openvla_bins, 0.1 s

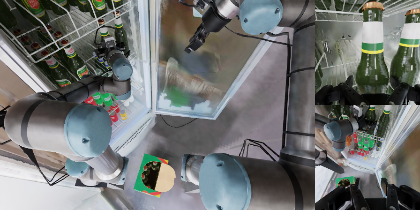R 127 -229 635, -41 31 86, 39 -79 47, 53. L -263 -318 871, -41 -58 70, 90 -36 24, 87. Camera 1695, 2 -51 -86

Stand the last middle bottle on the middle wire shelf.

128 128 128 128 128 128 152 136 139 119 128 128 128 254
